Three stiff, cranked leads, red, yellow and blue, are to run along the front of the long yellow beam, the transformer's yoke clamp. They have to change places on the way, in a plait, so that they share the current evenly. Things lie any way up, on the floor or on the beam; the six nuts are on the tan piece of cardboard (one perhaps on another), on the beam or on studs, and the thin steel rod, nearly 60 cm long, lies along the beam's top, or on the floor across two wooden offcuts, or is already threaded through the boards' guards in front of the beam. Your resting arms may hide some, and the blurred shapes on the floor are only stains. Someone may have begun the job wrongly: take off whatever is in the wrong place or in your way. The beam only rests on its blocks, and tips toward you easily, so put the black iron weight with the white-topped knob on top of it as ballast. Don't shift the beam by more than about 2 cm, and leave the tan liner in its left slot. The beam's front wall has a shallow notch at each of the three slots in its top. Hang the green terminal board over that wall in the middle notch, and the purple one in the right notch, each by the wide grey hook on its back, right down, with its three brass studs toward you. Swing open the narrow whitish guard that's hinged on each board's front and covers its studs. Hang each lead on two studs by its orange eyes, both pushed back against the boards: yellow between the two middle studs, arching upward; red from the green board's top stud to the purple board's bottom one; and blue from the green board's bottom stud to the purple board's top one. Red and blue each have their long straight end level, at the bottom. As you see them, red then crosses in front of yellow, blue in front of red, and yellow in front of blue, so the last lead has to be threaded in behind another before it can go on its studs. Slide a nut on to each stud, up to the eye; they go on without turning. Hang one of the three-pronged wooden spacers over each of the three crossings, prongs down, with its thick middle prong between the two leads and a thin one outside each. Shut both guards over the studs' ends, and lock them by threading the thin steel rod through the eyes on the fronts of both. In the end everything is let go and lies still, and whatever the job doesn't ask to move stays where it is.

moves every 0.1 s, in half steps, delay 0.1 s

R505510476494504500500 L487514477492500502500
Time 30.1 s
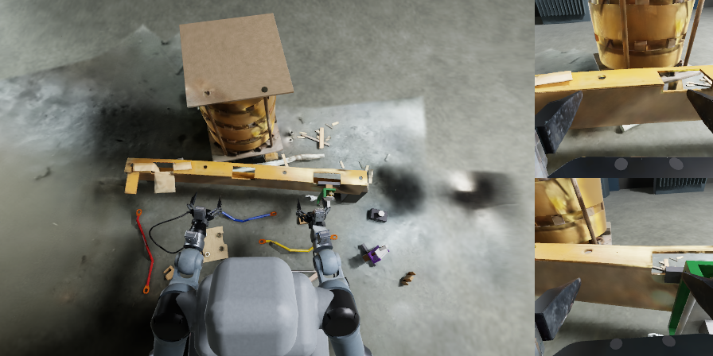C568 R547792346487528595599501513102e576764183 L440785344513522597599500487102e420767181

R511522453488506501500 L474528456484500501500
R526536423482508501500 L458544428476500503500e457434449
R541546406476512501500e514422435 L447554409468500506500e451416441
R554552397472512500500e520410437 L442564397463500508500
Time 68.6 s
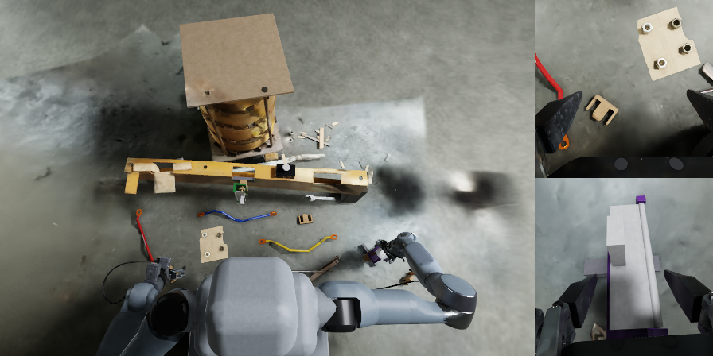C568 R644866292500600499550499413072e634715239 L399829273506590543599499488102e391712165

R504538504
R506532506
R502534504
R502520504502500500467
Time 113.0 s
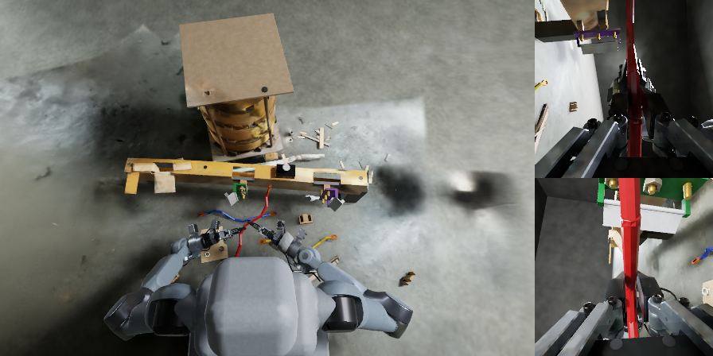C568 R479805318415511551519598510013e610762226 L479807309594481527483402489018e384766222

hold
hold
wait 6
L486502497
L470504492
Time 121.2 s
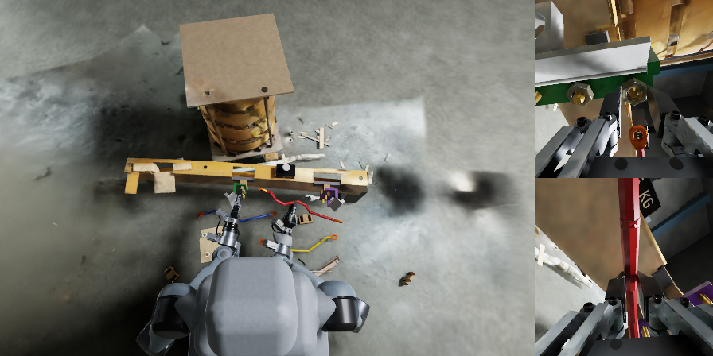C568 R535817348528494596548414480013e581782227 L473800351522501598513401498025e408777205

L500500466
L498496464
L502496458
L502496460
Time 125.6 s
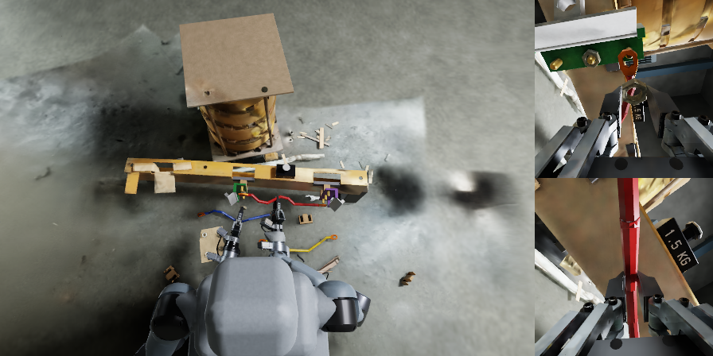C568 R513818353500497600552415497013e583782232 L475800332522501598513401498025e409769189

R501490516
R503492512
R502492508e494502492
R502500508e489504489
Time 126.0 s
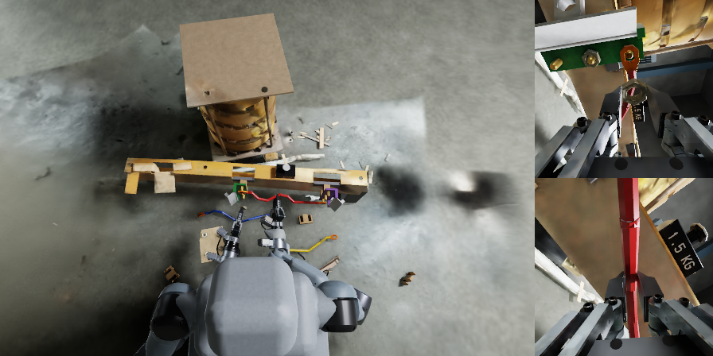C568 R513817355499498600552415499013e584782233 L475800332522501598513401498025e409769189

R502510504
R502504508
R501498510
R503498514
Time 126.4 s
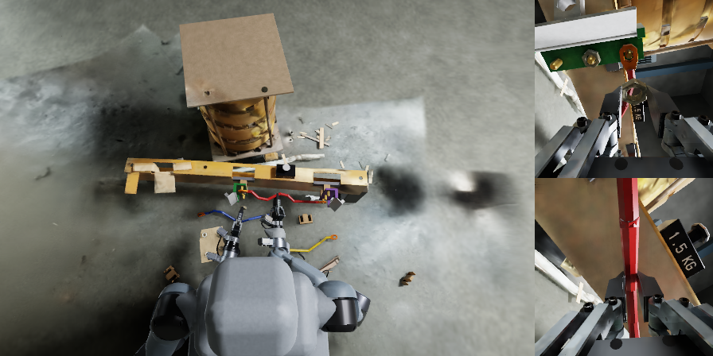C568 R513817356499498600552415498013e582782232 L475800332522501598513401498025e409769189

R503498516
R503498516e490504497
R501498516e488506495
R503500514
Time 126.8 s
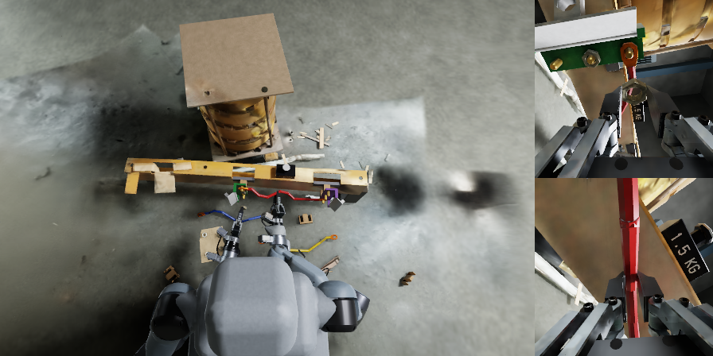C568 R513817359499498600552415499013e582783233 L475800332522501598513401498025e409769189

R501500514
R501498510
R500498506
R500500506
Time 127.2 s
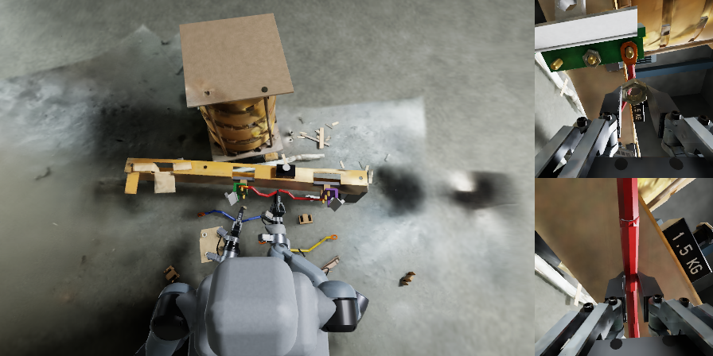C568 R513817360500498600552415498013e581783233 L475800332522501598513401498025e409769190

R500500506
R502500506
R502500506
R500500506
R500500506
R502500506
R502500506
R500500506
R500500506
R502500506
R502500506498500500524 L497500518498500496490
R500498506498500500524 L492500538499500490490
R502498504500502500519 L489498553499500488490
R502498500500502500505 L489500557499498486490
L491498550499498488490
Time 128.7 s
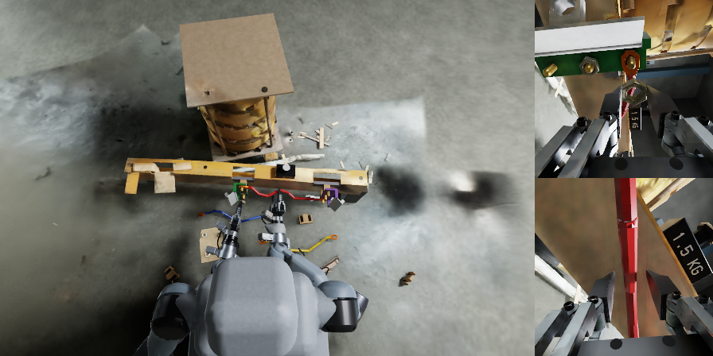C568 R513817361500498600552414499035e581783233 L474800339522501598505400499025e410772193

L494500538500500492490
R499502486e495500478 L499502520
R500502472e496498468 L500502506
R499504452
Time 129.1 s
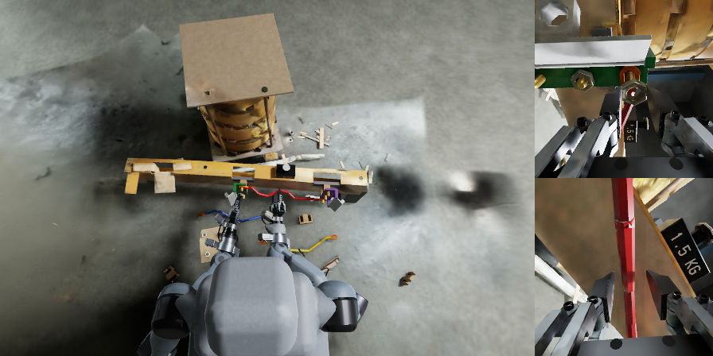C568 R514817360500498600552414498035e580783231 L472799346521499598500400499025e412775198

R499500442
R499502454
R498502470
R501498488
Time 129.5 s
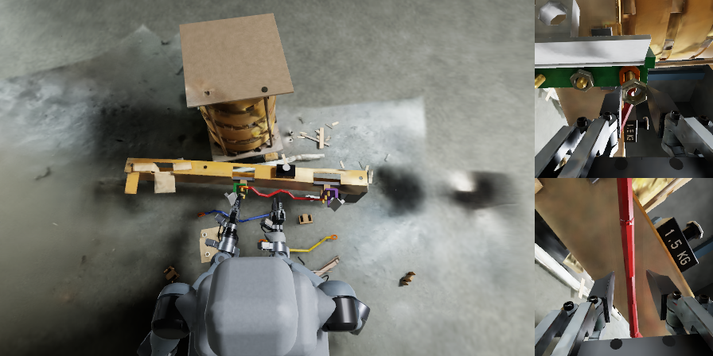C568 R513817351501499600552415499035e581782225 L472799346522499598500400499025e412775198

R500500494e497500486
Re495500488
hold
hold
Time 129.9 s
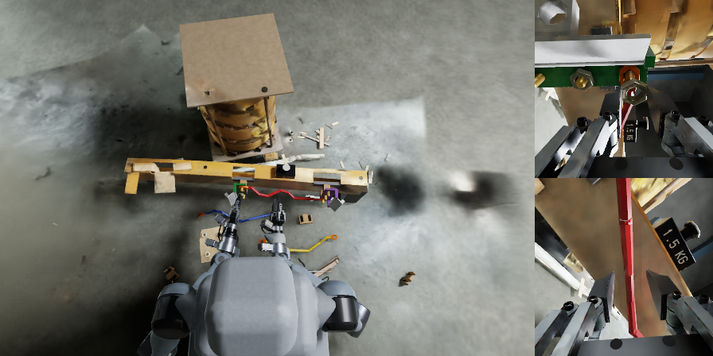C568 R514817350501499600552414499035e581782223 L473799346522499598500400499025e412775198

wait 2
L502504508498498498490
L501504518
L501502524
L501498524
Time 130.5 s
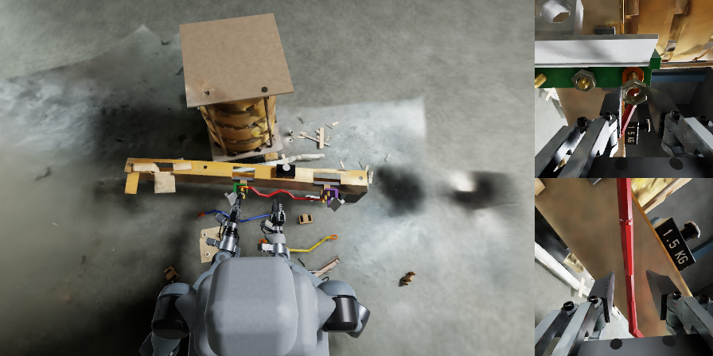C568 R513817350501499600552414499035e581782223 L473800347521500598499400500025e413776199

L501498516
L499498514
L501500514
L499500518
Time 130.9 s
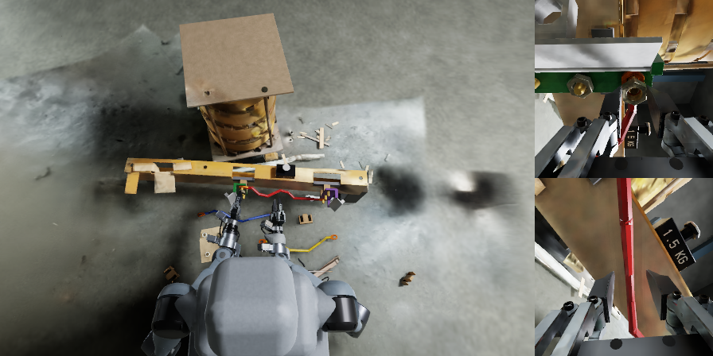C568 R513817350501499600552414499035e581782223 L473800350521500598499400500025e414777201

L499500518
L499500518
L499500512e491504516
L498500506e489500511
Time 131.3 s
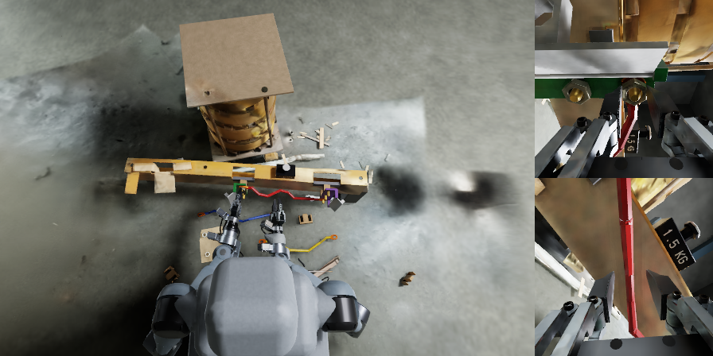C568 R513817350501499600552414499035e581782223 L473800353521500598499400500025e414779203

hold
hold
hold
L498500502500500502516
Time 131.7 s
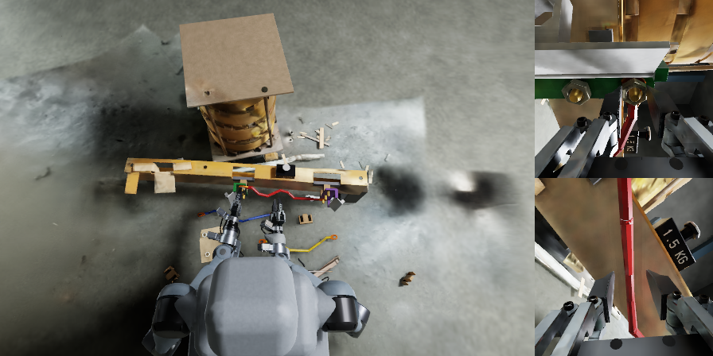C568 R513817350501499600552414499035e581782223 L473800353521500598499400500025e413779204

L498500502500500500516
L500500502500500500512
hold
hold
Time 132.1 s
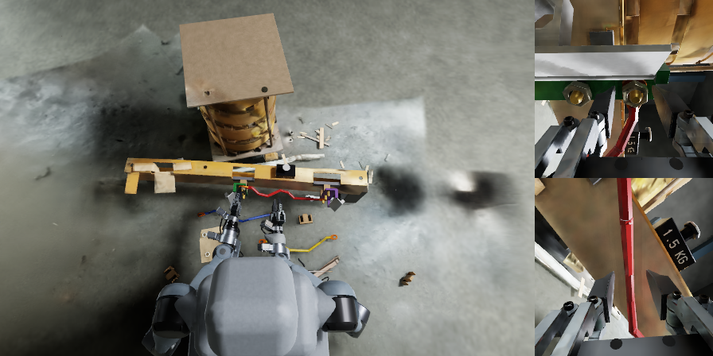C568 R513817350501499600552414499035e581782223 L473800354521500598499400500039e413779204

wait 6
L497500486
L493500474
L491502455
L487502443
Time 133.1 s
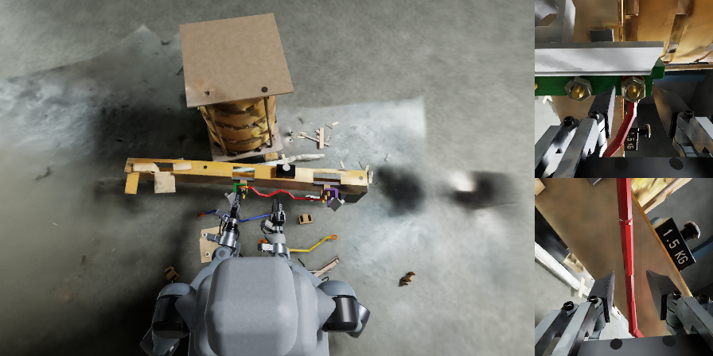C568 R513817350501499600552414499035e581782223 L473800350521500598499400500039e412777202

L489502455
L491502473
Re493500488 L495498490
Re493500488 L496500496
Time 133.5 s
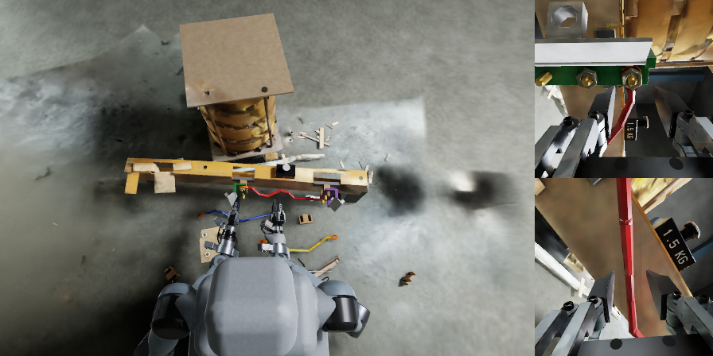C568 R513817350500499600552414499035e581782223 L471800343521500598499400500039e409773196

R490520493494492494500 L493516482498504496500
R479536489489482485500 L488530461494510494500
R465554484483472475500 L480558435489516489500
R453564481480466471500e541484518 L474568420487520485500
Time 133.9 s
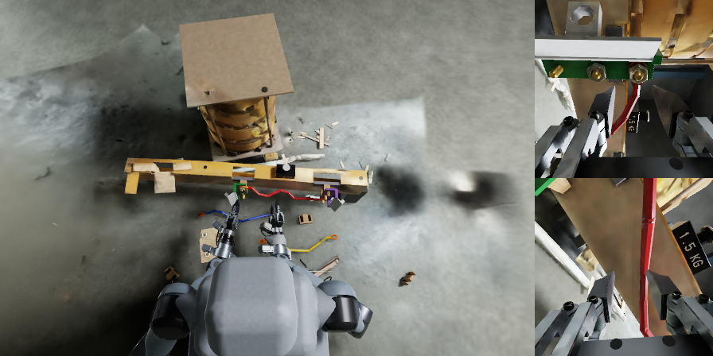C568 R510823348492506600545411509035e584780223 L470803338526501596495400502039e406770194

R449570477478462467500e541484524 L471584408483524485500
R451572477478462467500 L469586404481526485500e455450475
R453570479478460467500 L468588402481524485500e463456484
R451566479478460467500 L466586402483524483500
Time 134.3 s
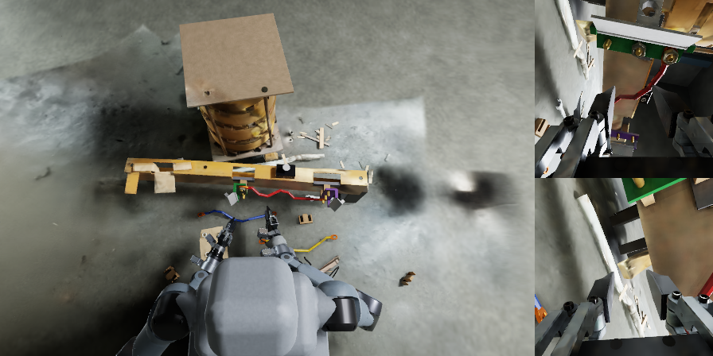C568 R499840342469527591518408534035e592777230 L466818319544506590483403515039e395760189

R451566481478460467500e515492551 L468588402483524483500
R449566481478460467500e501500552 L467588404481524485500
R453568481476462467500 L473578414483522487500
R451570481478462467500 L472566430487518489500
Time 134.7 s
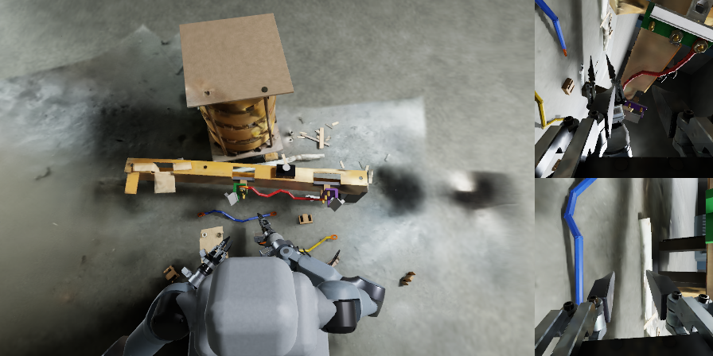C568 R489856336455553572483416551035e595775242 L460833300560509579475408530039e388755191

R455562487482466471500 L481550449490512491500
R457558488484468473500 L484540461492510494500
R470544492487476479500e466510542 L493520480496506496500
R478532499491484485500e470510528 L494510496e483496521
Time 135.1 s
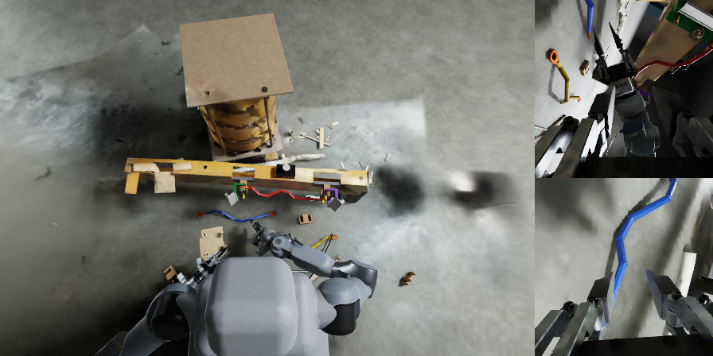C568 R480869331452571551454430555035e591776256 L457842290568510573472412538039e386756195

R490518501496492492500 Le483496519
R498504506
hold
hold
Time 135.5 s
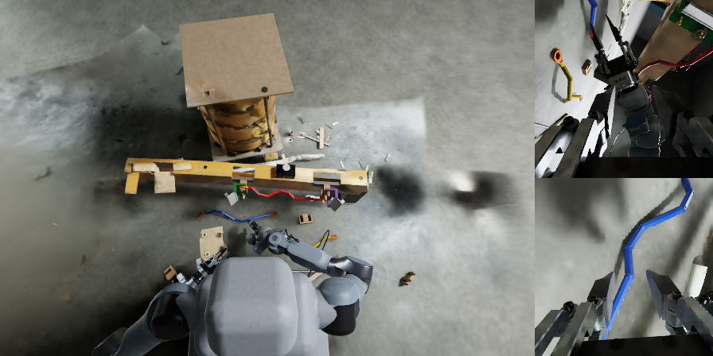C568 R478872330453575546448434555035e588777259 L457842289568510572472412538039e384755197

hold
hold
hold
hold
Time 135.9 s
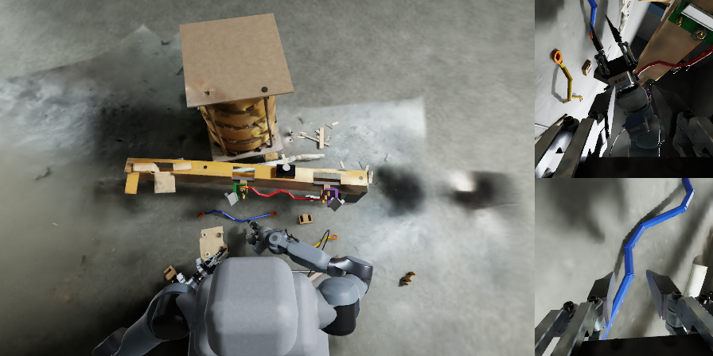C568 R478872330453575547448434554035e588777259 L456842289568510572472412538039e384755197

hold
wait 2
R485522515
R472544530
R480536529
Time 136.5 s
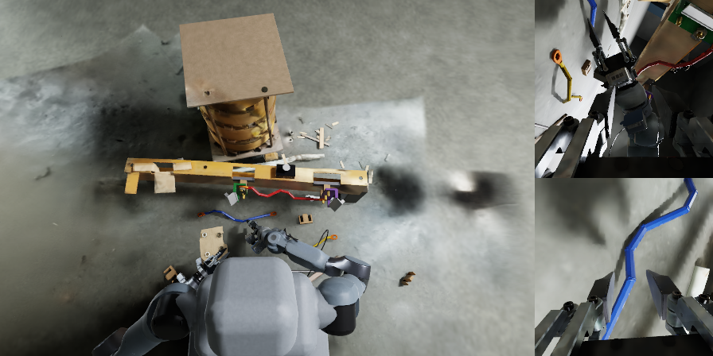C568 R476875332453575546448434554035e585778259 L456842290568510573472412538039e384755197

R495526522
R493522518
R485520519
R487522519
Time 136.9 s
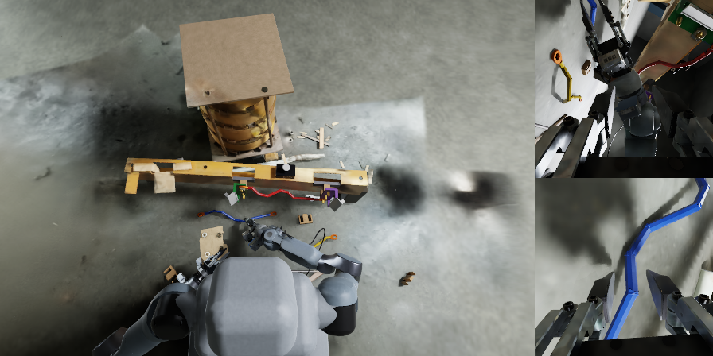C568 R473881335453575546448434554035e579780262 L456842290568510573472412538039e384755197

R495514514500500500465
R502504508500500500465
R502498506500500500477
R500498504500500500489
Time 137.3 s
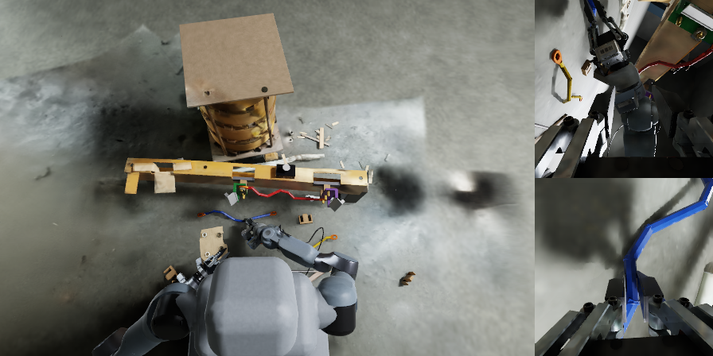C568 R471883337453575546448434554013e576781263 L456842290568510573472412538039e384755197

R500500504500500500489
R500500502500500500489
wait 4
R500484500
R502470500
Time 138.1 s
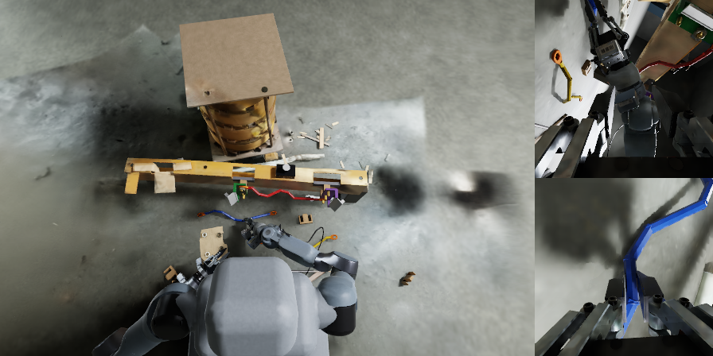C568 R471883338453575546448434554013e576781263 L456842290568510573472412538039e384755197

R500460502
R496458502
R496472504
R498486504
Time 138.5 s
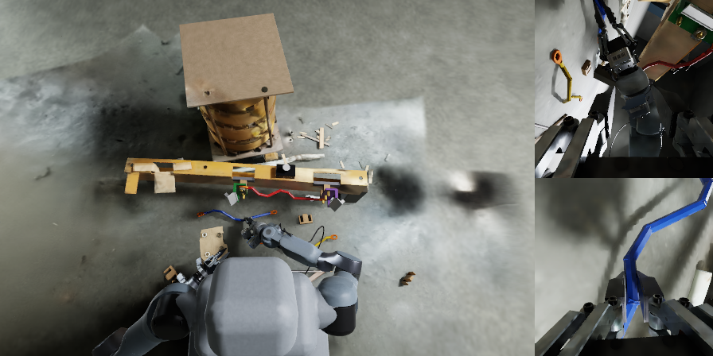C568 R471877337453576546447435554013e579780264 L456842290568510573472412538039e384755197

R502496502
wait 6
R506488500492506506490
R512476499481512511490
R520460499471516516490
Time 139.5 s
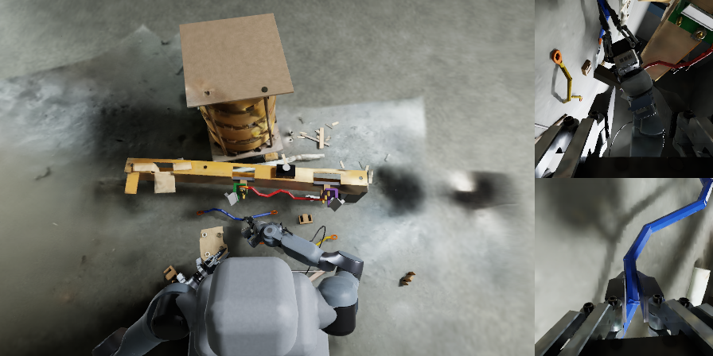C568 R472874337452576544451436559013e581779263 L456842290568510573472412538039e384755198

R524452497463520520490 Le485494515
R528446498461522522490 Le483494519
R528446494459522522490 L504500498
R531450488457522522490
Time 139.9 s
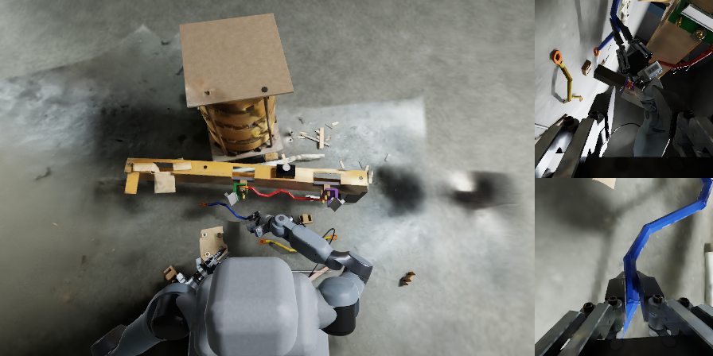C568 R477865335446579529470450581013e587777262 L456842290568510572472412538039e382755199

R531452488457522524490
R533458484457522524490
R535462480457520522490 Le485494517
R536468474457520522490 Le483494521
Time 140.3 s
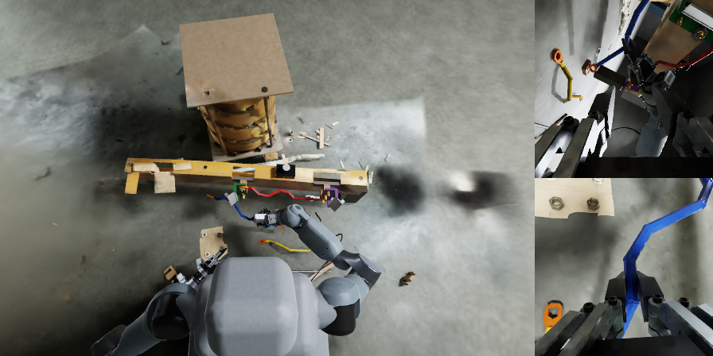C568 R483855330436576511490477597013e592775259 L456843289568510573472412538039e382755200

R538474474457520522490
R540482468455520523490 L515502517
R538484468455520523490 L530504534
R538492464455520523490 L551504559
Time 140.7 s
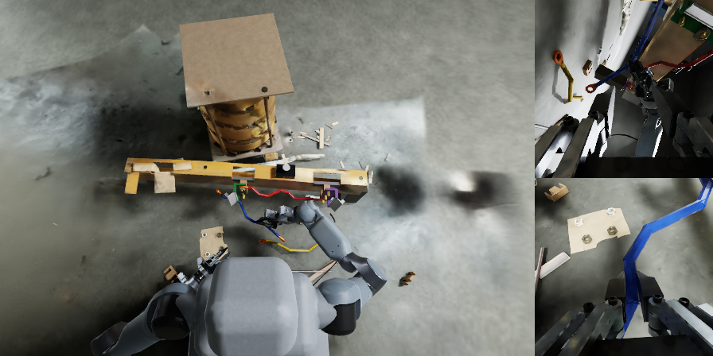C568 R489847324423564498505510599013e595774254 L458843291568510572473412539039e382756202

R538496464454520525490 L564506574
R540504464456520526490 L573504584
R538508466456520526490 L575506586
R532512470461518524490 L566506576500498500500
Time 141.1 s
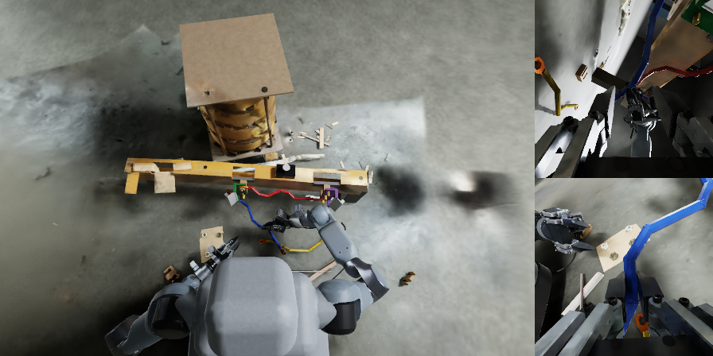C568 R495844317412546491513543590013e596774249 L472845306568510572472412539039e389765206

R526512473467516520490 L554506565
R517510481475514515490 L539506546
R515510485481510511490 L530506536
R505506490490504507490 L515506517
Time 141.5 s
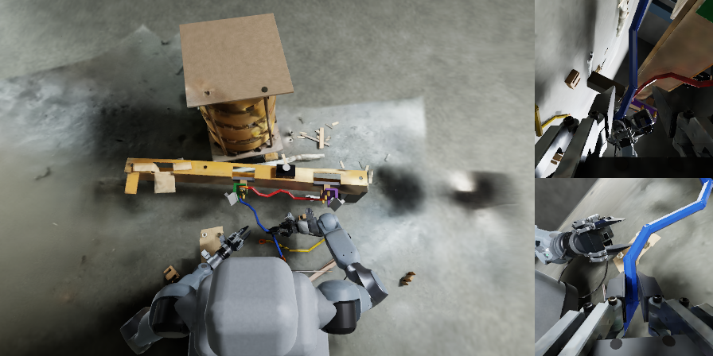C568 R500845313405532492515562577013e595776245 L482846318568510573472412538039e395772211

R500506496 L506502506
hold
hold
R496498500
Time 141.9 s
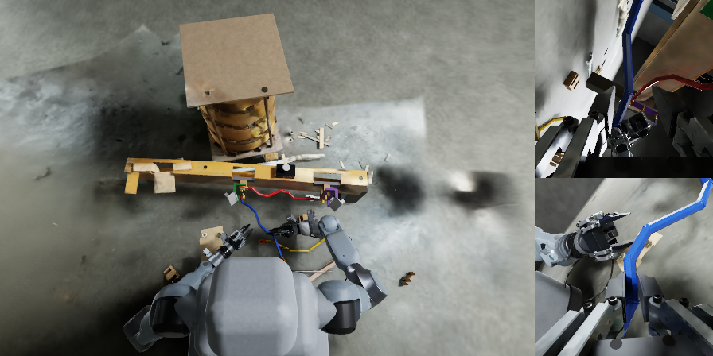C568 R501846312405530492514565575013e594776245 L483846319568510573472412538039e397773212

R496498500
hold
hold
hold
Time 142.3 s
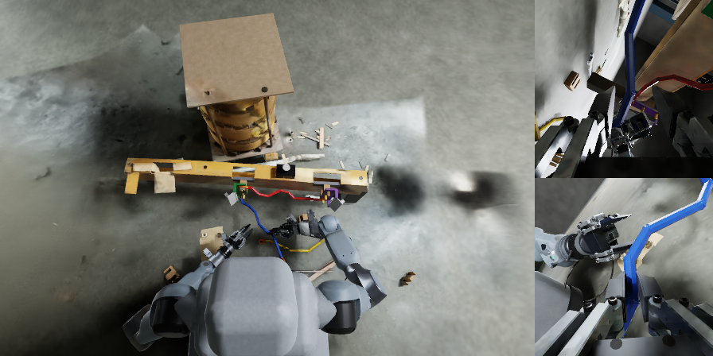C568 R500846312405529492514565575013e594776245 L484846319568510573472412538039e397773213

hold
L515502515498500504500
L527504526496500506500
L534496530496500504500
L529496524
L519496515
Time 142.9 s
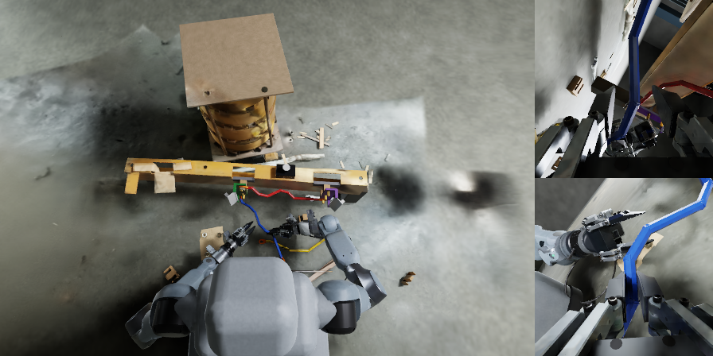C568 R500846312405529492514565575013e594776245 L487847323567515573476412541039e398775215

L515500511498500500500
L513504511
L515498513
L515500513
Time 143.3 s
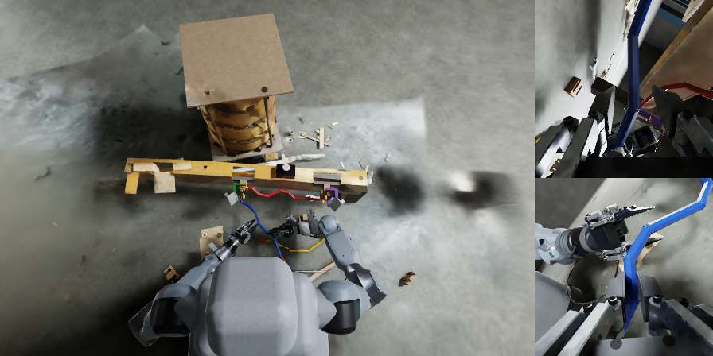C568 R500846312405529492514565575013e594776245 L490847326567516572476412542039e400776216

L513502511
L514504509
L510502507
L508502502500500502461
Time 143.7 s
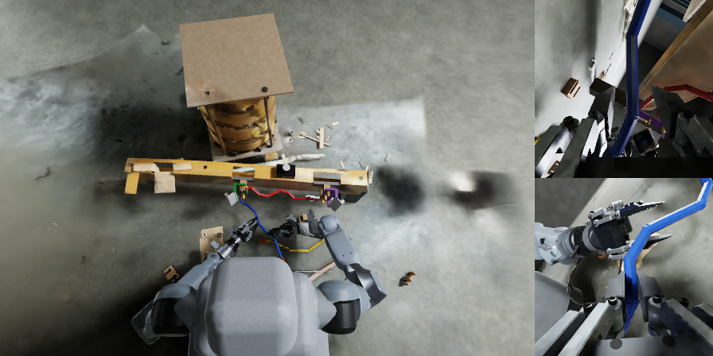C568 R500846312405529492514565575013e594776245 L492848328567516572476412542039e401777217

L504500500500500502461
L506498498500502500473
L506498498500502498488
L506498498500502498488
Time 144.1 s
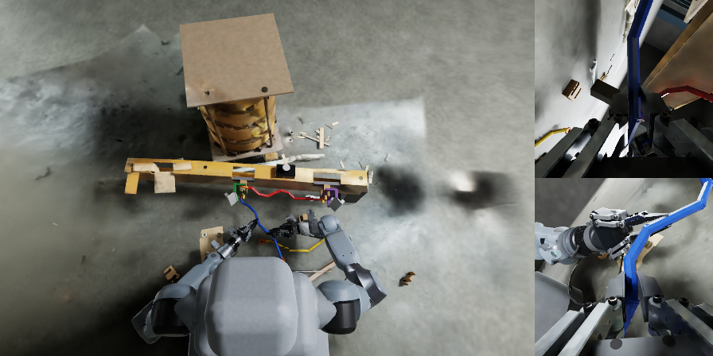C568 R500846312405529492514565575013e594776245 L492848329567517573477412542013e401777218

L504498498500500500488
L504498498
L504498498
L504498498
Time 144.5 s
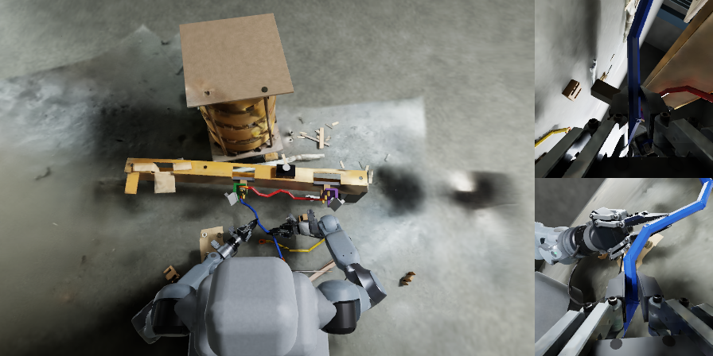C568 R500846312405529492514565575013e594776245 L492848329567517573477412542013e401777218

L504498498
L504498498
L504498498
L504498498
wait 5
R500500500500500500516
R500500500500500500516
R500500500500500500513
L488506503
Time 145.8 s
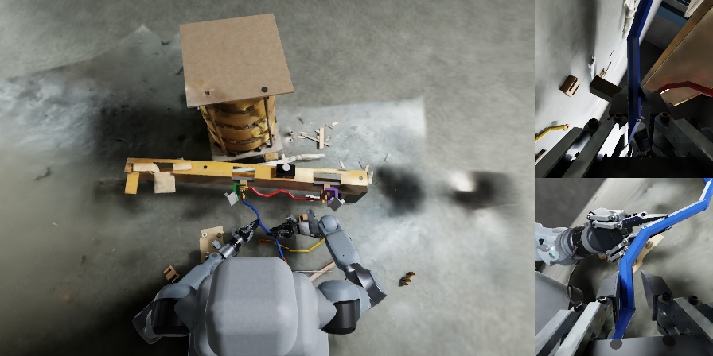C568 R500845312405529492514565575026e594776245 L494847328568516572476412542013e402778217

L486506503
L488506503
R516496501 L492504504
R530492504
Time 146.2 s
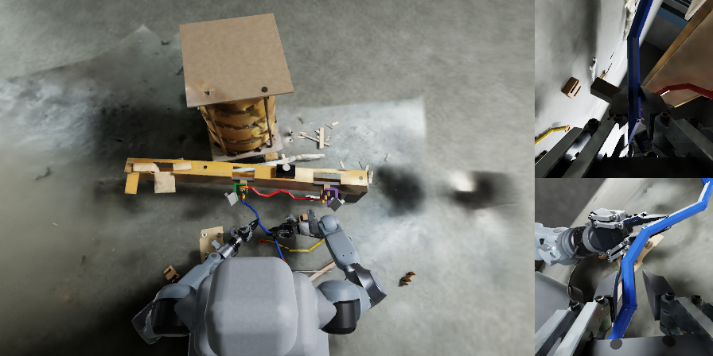C568 R500845312405529492514565575027e595776245 L493848328567517572477412542013e402778217

R552486507e538474506
R564482508e546466509
R552492503
R528496502
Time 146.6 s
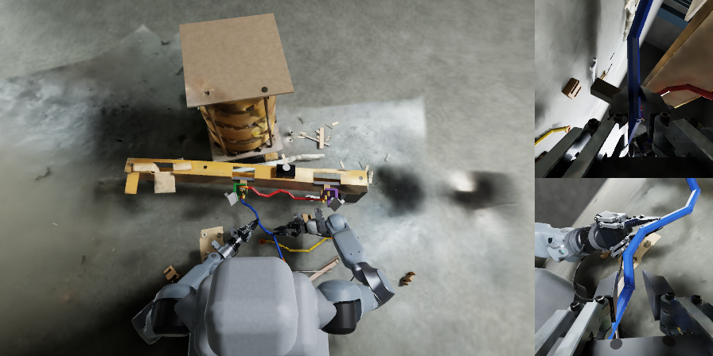C568 R510842313405529493514565575027e600772246 L493848328567517572477412542013e402777217

R512496501
R508498502e510492505
R506500502
R504502500
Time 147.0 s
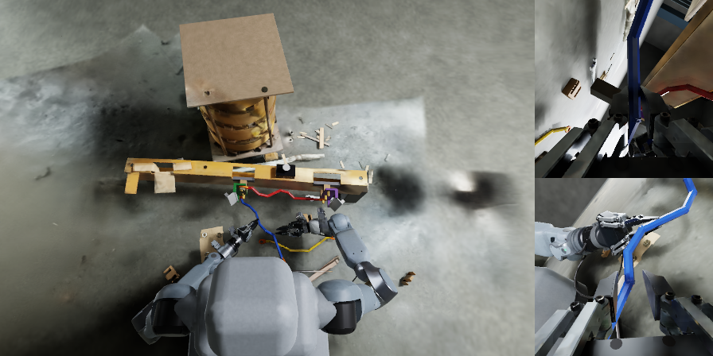C568 R511842313405529492514565575027e602771246 L493848328567517572477412542013e402777217

R504502500
R504500500
R504500500
hold
